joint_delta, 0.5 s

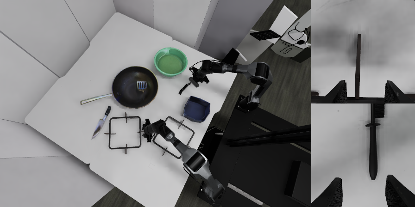R joints 8 107 -81 -13 65 -60, 377 -277 118, 6 -17 -98, 96 -25 10, 41. L joints -18 126 -101 27 52 113, 507 229 72, 36 26 -90, -58 81 0, 34. Camera 375 299 1095, 16 -26 -95, -86 -51 0

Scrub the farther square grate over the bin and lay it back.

R500500500500500500501 L482397490476599539507
